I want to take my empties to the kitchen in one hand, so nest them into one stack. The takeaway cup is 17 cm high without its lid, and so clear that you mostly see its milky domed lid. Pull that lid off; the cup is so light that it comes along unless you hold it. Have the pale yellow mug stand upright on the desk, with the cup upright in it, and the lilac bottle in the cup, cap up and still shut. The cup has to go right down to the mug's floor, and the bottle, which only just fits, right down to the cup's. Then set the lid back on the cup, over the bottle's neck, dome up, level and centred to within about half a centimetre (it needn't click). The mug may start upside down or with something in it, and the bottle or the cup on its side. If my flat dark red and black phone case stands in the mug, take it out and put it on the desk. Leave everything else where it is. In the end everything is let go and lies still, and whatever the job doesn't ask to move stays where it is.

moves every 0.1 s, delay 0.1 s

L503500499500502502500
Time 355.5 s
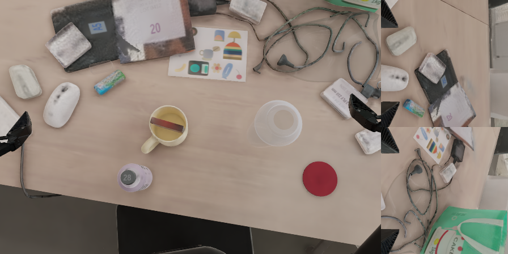C581 R596659306467557576591498541108e571653194 L401662293515558580598500481109e417651173

L506500499501505504500
L512500497502510508500
L517501495502514512500
L523503492502518515500
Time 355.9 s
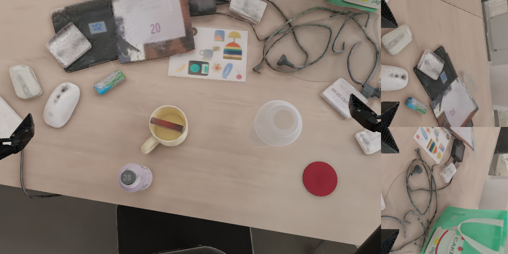C581 R596659306467557576591498541108e571653194 L404662293518558580596509472109e415648169

L526503492503520517500
L527504491503521518500e470471476
L528504491503521518500e467470482
L528504490503522518500
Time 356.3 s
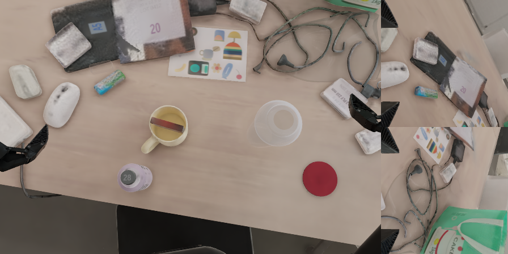C581 R596659306467557576591498541108e571653194 L414661291525559577579534449109e405639161

L528503491503522517500
L527503491503521518500
L526503491503521518500
L528502491503522517500
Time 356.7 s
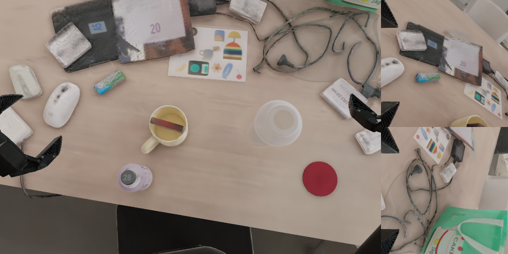C581 R596659306467557576591498541108e571653194 L425662288532563571549554431109e393629159

L528501492504521518500
L528501491504521518500
L530501491503522517500
L528502492503522518500e476487527
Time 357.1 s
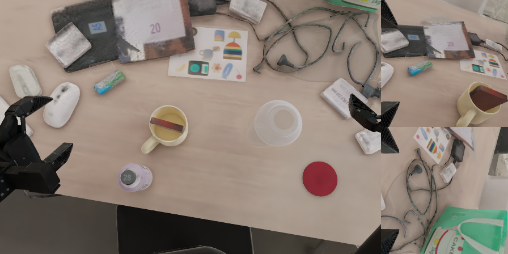C581 R596659306467557576591498541108e571653194 L435662285535568565511566425109e381620165

L528500492504522518500e478488530
L528499492504522517500
L528499493504522517500
L528499493504522518500
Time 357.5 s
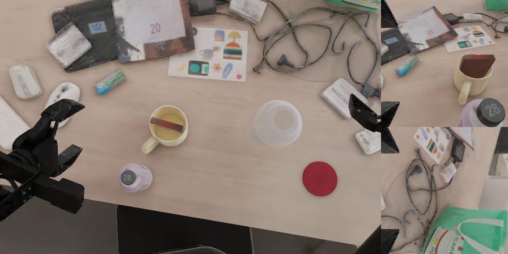C581 R596659306467557576591498541108e571653194 L446662283535574557471567431109e371615178

L528499493504522518500
L527498494505522518500e503517535
L528498495505522517500e514533528
L528497497505521516500
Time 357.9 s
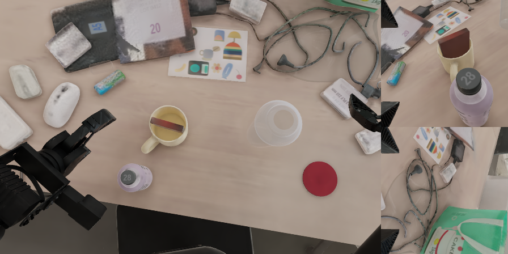C581 R596659306467557576591498541108e571653194 L456663279531581550435557449109e368615195

L527496498505521517500
L528497497505521517500
L529496497506522516500
L528497497505522517500
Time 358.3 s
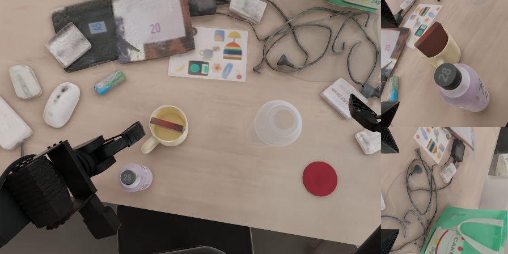C581 R596659306467557576591498541108e571653194 L466663277525585546411539476109e377629208

L527497497505521517500
L529497496505522516500
L528498495505522517500
L525499497504519515500e523487554
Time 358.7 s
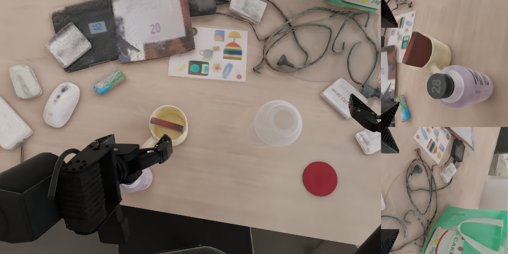C581 R596659306467557576591498541108e571653194 L476662275516588545401515506109e389635227

L522499497503517513500e512467559
L512499499503512511500
L509499499503508507500
L505500499501504503500
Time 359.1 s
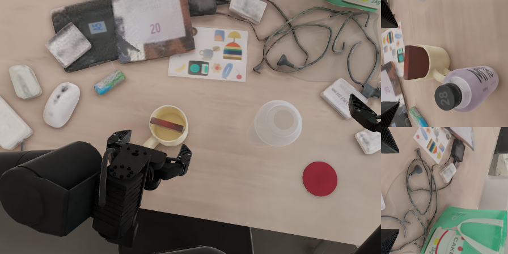C581 R596659306467557576591498541108e571653194 L484662274511588546404498527109e395628245

Le500491508
Le499494504
hold
hold
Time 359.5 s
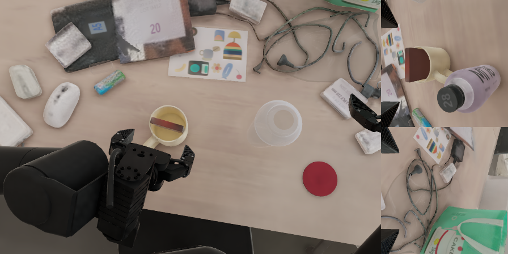C581 R596659306467557576591498541108e571653194 L485661274511588546404497529109e396625248

hold
L500501500501498500500
L500502500503496499500
L502507502504495498500
L502511505504494498500e498497501
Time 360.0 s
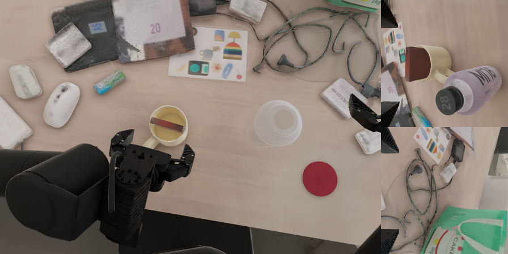C581 R596659306467557576591498541108e571653194 L485662274510587549403497525109e396626247

L503518509503494498500e497495502
L501522515504494499500
L501526516502496500500
L502528515
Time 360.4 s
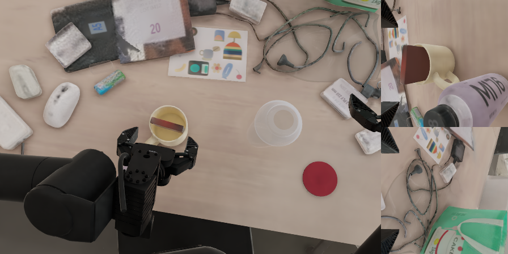C581 R596659306467557576591498541108e571653194 L486669279508584554402498518109e396626247

L501522514
L500518511e500497503
L501511508e499495504
L500507507
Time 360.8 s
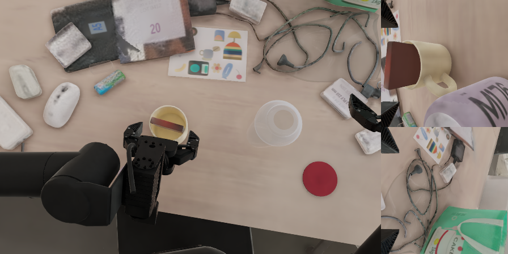C581 R596659306467557576591498541108e571653194 L486678283508584553401498517109e396627246

L500503504
L500501502
hold
hold
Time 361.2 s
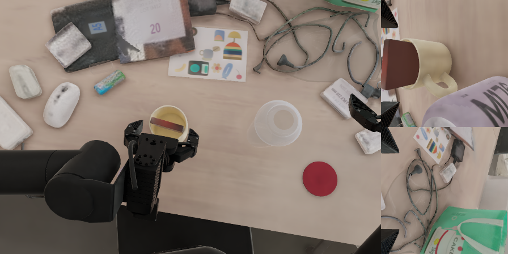C581 R596659306467557576591498541108e571653194 L486679284508584554401498517109e396626247

hold
hold
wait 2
L501501500498504501500
L501502500496508502500
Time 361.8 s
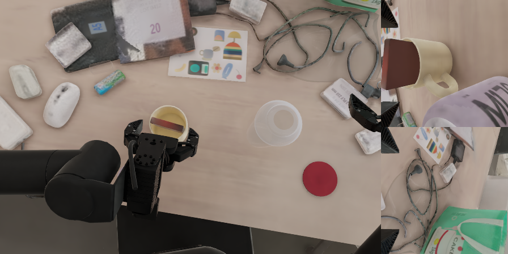C581 R596659306467557576591498541108e571653194 L487679284508584553402498518109e396626247

L499501502495510503500
Re509495492 L498500503495510503500
Re509495492 L498499505498505502460
R501501498 L498498504500501501460
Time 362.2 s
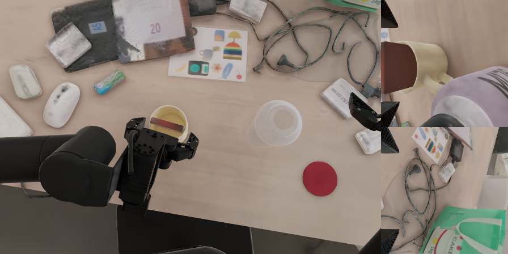C581 R596659307467556576591498541108e572652193 L487680284512588546405497531107e395622250

L499499501500500500460
L500500500500500500473
L500500500500500500487
L499499500500500500486
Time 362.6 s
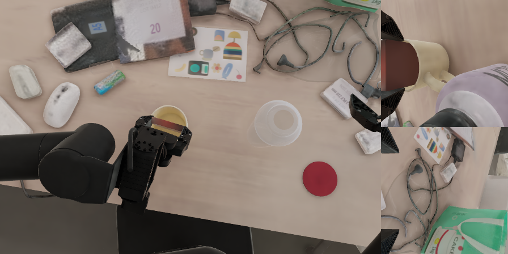C581 R596659306467557576591498541108e573652192 L487680284512588546405497531077e395621250

L499499500500500500486
R496499495500499500500 L500494500
R492498491500497500500 L500489500
R484495482501495501500 L500476501
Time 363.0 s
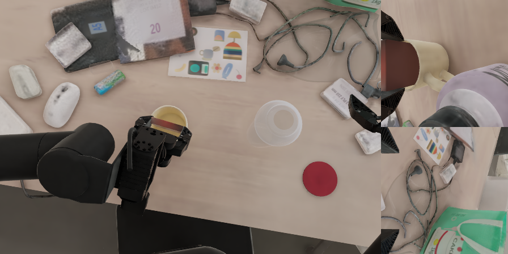C581 R595659305466556575590498542108e573651190 L487679284512588545405497531077e395620251

R479493476501493501500 L501467501
R473491468501491501500e498489465 L501457503e499476515
R468490462501489502500e497485458 L501452503e499470516
R468491456500489501500 L494453508499497497490
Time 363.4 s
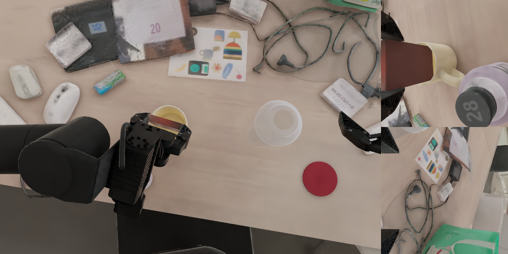C581 R585655295456554572585499553108e571649181 L486666283511589544405497531077e394615254

R466490456500488501500 L489458510496494494490
R465489457501488501500e487480459 L478465516493489491490
R467489458501489501500e488475457 L472469519490487489490e467471483
R474493462500491501500 L464475523486483487490e464472475
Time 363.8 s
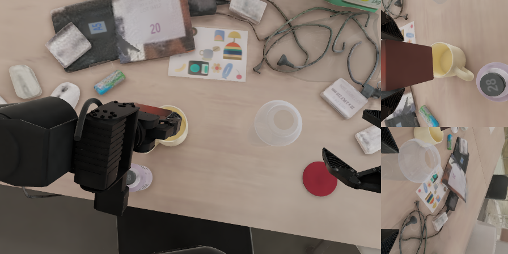C581 R570650278442551564574499567108e566643166 L481651286516592537403509522077e388605253

R477494469500493501500 L460476527485481486490
R484495480500495501500e497478475 L458479527485481486490
R489498485500496500500 L458479526485481486490
R495500492 L460483523484481486490
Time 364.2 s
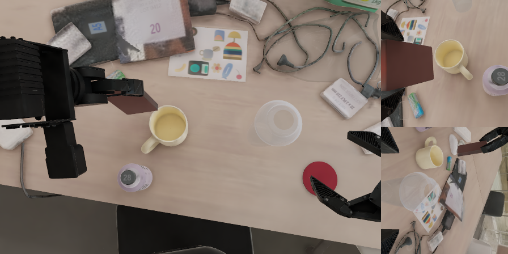C581 R562647267436550558567500574108e563635155 L466642294528594521405530493077e375597242

R498500497e509484488 L462487520484481486490
Re515480487 L468500509484482486490
R501503497 L473511500483482485490
R501502498 L479526488482482485490
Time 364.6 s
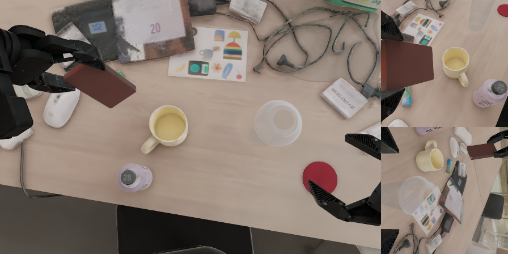C581 R561646266435550558566499575108e566629151 L452639300544589508419544461077e369594233

Re512484491 L482536481482482486490
Re517478489 L485543474482482486490
R500503497 L486544473482482486490
L485545472481482486490
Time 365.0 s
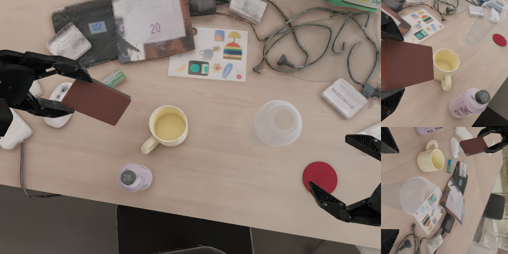C581 R561647266435550557566500575108e570625148 L446652293562578502443547433077e364595220

Re516478491 L486544472481483486490
Re520472489 L485545472481483486490
R500502497 L486544472481483486490
L486545471481482486490
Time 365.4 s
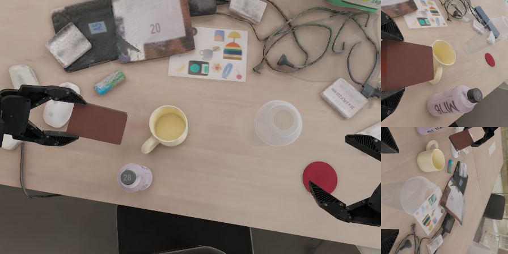C581 R561647266435550557566499575108e574619146 L442668283577563502472537411077e363596211

Re515478494 L486544471481482486490
Re518473493 L486545471481483486490
R500502498 L487545472482484486490e506528492
L490543476485486489490e508530492
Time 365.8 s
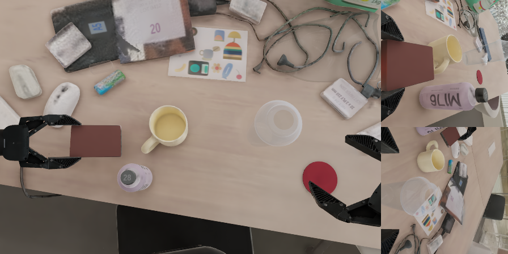C581 R561647266435550557566500575108e577614145 L436684273588546509502516401077e364602208

Re513480497 L491540479488488491490
Re516475496 L495529488493493494490
R500502498 L497525491495497497490
L499514496498498499490
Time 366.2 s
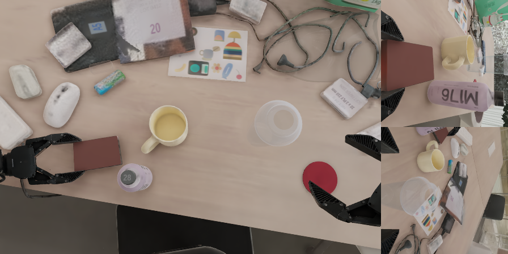C581 R561647266435550557566500575108e580609144 L433697267591538515516501401077e367612206

L500509498
Re510483499 L500504499
Re509484499 L501502499
R500502498
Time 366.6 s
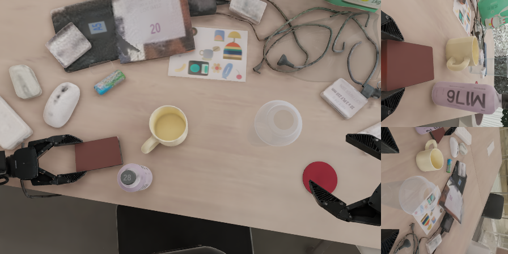C581 R561647266435550558566499575108e582607144 L433700266591538517518500402077e368615207

hold
hold
hold
hold
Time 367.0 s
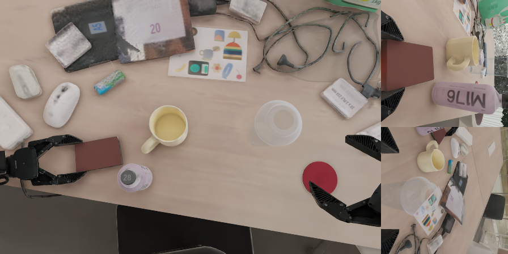C581 R561647266435550557566500575108e582606144 L433701266591538516518500402077e368615207

hold
hold
hold
hold
R498502504 L500500500500500499514
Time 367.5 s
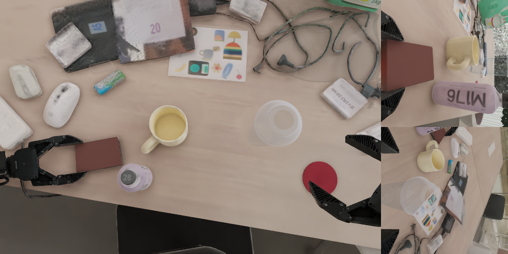C581 R561647266435550557566500575108e583605144 L433701266591538516518500402077e368615207

R496504509 L500500500500500499506
R489509515 L499500500499500500522
R484512520e521506516 L498500500500500501518
R476516524e524510521 L491497499500500500522
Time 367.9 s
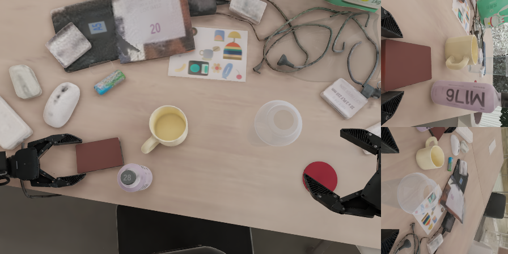C581 R559649270436550558567499574108e586607147 L434700266591537516517500401090e368616207

R471520525 L484494498500500500514
R469519524 L481489500500501500508
R470518523 L483484501500502499500
R476515518 L495478509500504498500
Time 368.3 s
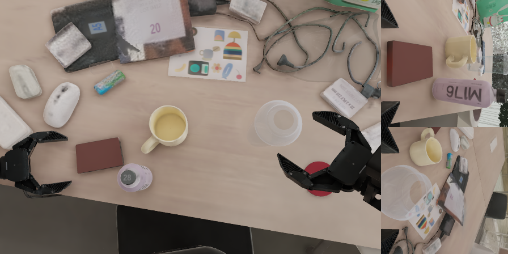C581 R549657280436550558567499575108e595613156 L429697265592537514516499401108e367614206

R481512515 L505474514501506498500
R488508510 L525469522501508496500
R492505507 L539468526501509495500
R497502503 L548466529501510494500
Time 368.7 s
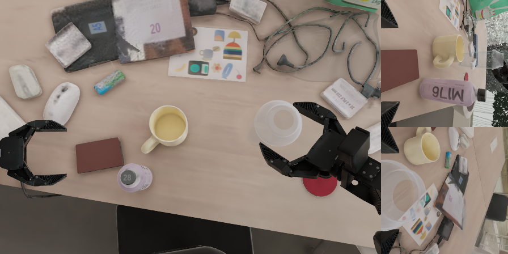C581 R542661285435550557566500575108e598617163 L433688270594533505506498400109e367612209

L549467528501511494500
L549467529502511494500
L549467529502510494500e517519525
L543471525501509495500e518518523
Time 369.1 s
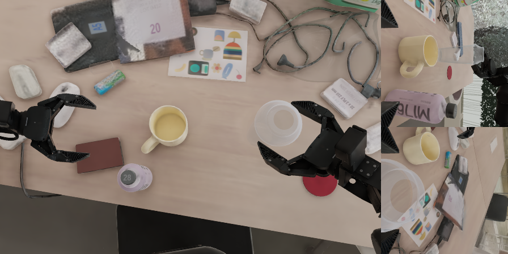C581 R541662286435550557566500575108e598618164 L453676280596526491491498400109e371616219

L536475521501507496500
L524483515501505498500
L516487512501504498500
L507495506
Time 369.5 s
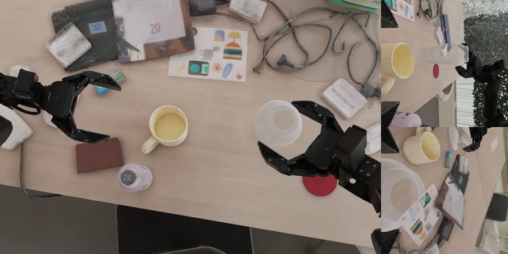C581 R542662286435550557566500575108e598618164 L466667287596521482481500402109e377621226

L502498504
L499499502
L499499501
hold
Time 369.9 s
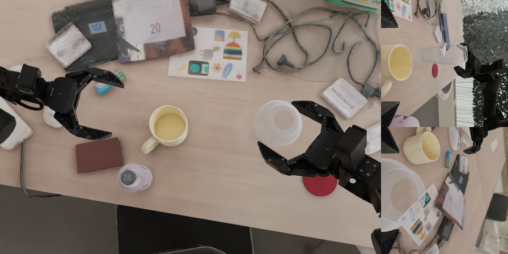C581 R542662286435550557566500575108e598618164 L467667288596520481480500402109e378622228

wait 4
R500500500500500500471
R500500500500500500471
R500500500500500500475
R500500500500500500485
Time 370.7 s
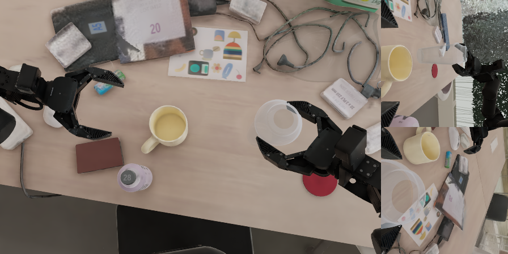C581 R542662286435550557566500575095e598618164 L467667289596520481480500402109e378622228

R500500500500500500484
R500500500500500500485
R500495500
R499490501
R493480505500498500490
R487474508500495500490
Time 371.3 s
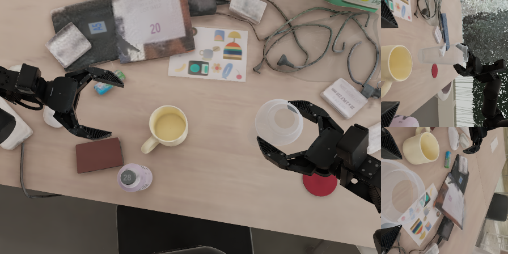C581 R541660286435550557566501575095e599618166 L467667289596520481480500402109e378622228

R476467516502491500490
R468465522502488500490
R459465529502484499490
R454467532502481499490
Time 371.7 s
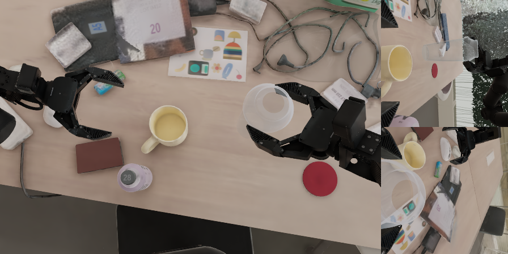C581 R531649292427550547555502583095e607620182 L467667289596520481480500402109e378622228

R452471528502481499490
R452475521502482499490
R450482506502481499490
R450486496502481499490
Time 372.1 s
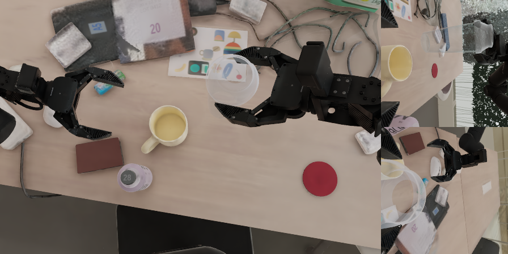C581 R511639300418550527532501595095e615616215 L467667289596520481480500402109e378622228

R447491481501481500490e481515545
R446493473501482501490e474523539
R451495470500484501490
R458496473501486501490
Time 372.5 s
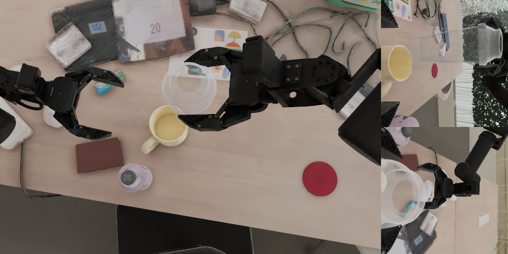C581 R491637292414550506507501600095e608619233 L467667289596520481480500402109e378622228

R470497482501490500490
R479499486500493500490
R490498494501496500490
R497499497
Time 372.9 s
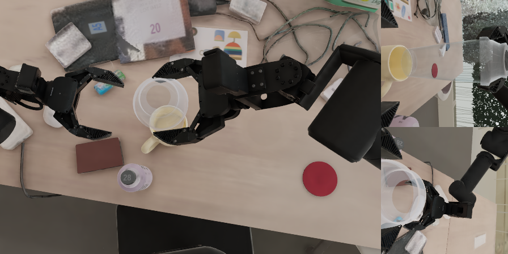C581 R480636285414550495494500600095e602623241 L467667289596520481480500402109e378622228

hold
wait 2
R500501501 L501500500
R500503501 L502500500
R500510502 L504500500
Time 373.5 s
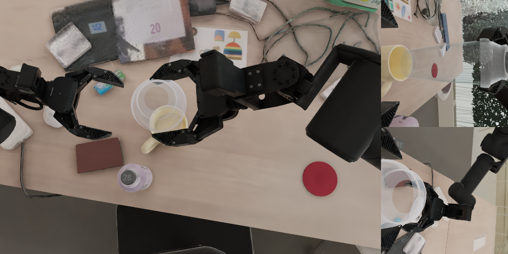C581 R480636284414550494493499600095e601623241 L467667289596520481480500402109e378622228

R500516502 L505501500
R500527500 L507501499
R501535499 L508502498
R501541498 L508502497
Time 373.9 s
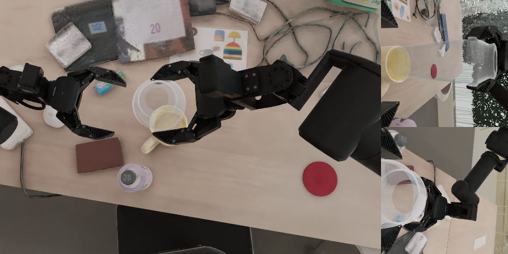C581 R479641286413549495493497600095e602624239 L469666289596520481480500402109e378622228

R504550497496501498490 L508503497
R501536496 L509503498
R501526497e496510489 L509503497
R500516498e496508493 L513504496
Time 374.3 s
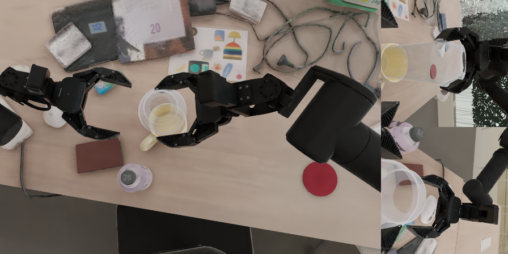C581 R480656285414550495493499600095e602627234 L472667288596520481480500402109e379623229

R499509498 L517505495
R500504499 L524507493
R500502499 L529508492
L533508491
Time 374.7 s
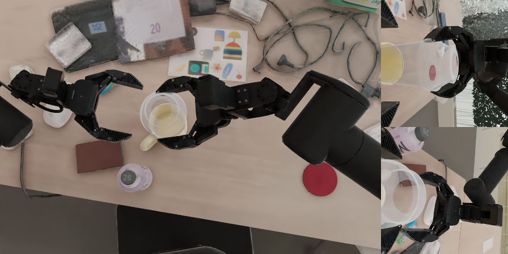C581 R480659285414550495494500600095e601629233 L479668287596520481481501402109e381625230

L534508490
L528507491e511514499
L523506492e510513498
L515504496
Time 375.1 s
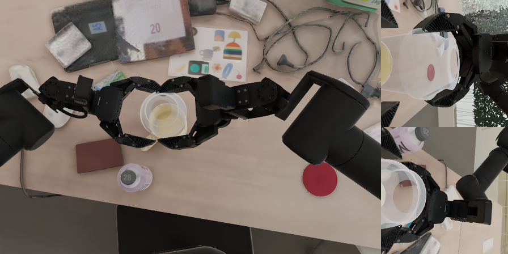C581 R480660285414550495494500600095e601629233 L491671284596521481480500402109e385628231

L510503497
L505502499
L502501499
L501502499
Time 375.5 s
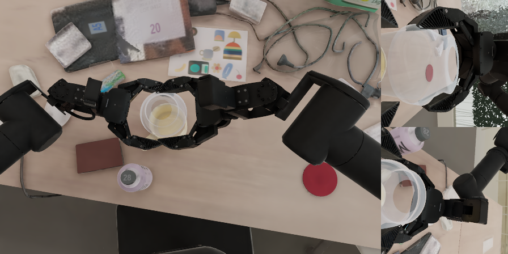C581 R480660285414550495494500600095e601629232 L494671284596520481480500402109e386630231

L501502499
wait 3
L500501499500500500460
L500500499500500500460
L500500500500500500462
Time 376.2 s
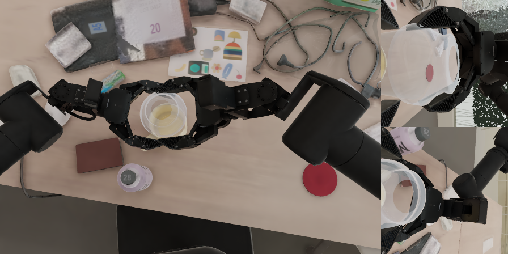C581 R480660285414550495494500600095e601629232 L495672284596520481480500402097e386630231

L500500500500500500477
L500500499500500500483
L500500499500500500483
L500500499500500500483
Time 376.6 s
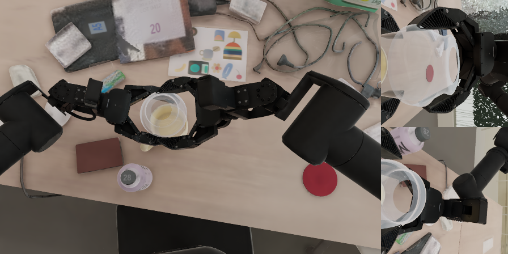C581 R480660285414550494494500600095e601629233 L494672284596520481481500402084e386630231

R500498501
R500496501
R500491500
R500486501
R500480502
R499475502
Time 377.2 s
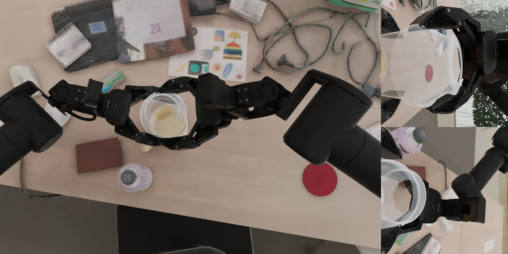C581 R480657284414550494494501600095e601629233 L495671283596520481480501402084e386630231

R500481501
R500485501
R501492501
R501496501
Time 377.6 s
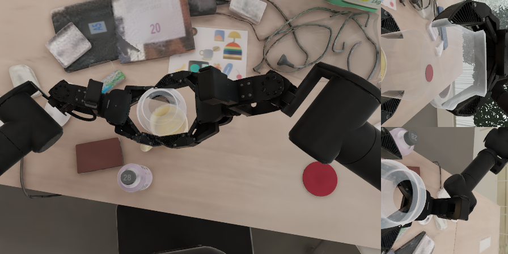C581 R480651285414550494494500600095e601627235 L495672283596520481480501402084e386630231

hold
hold
R506498500 L500500501500500500514
R512497500
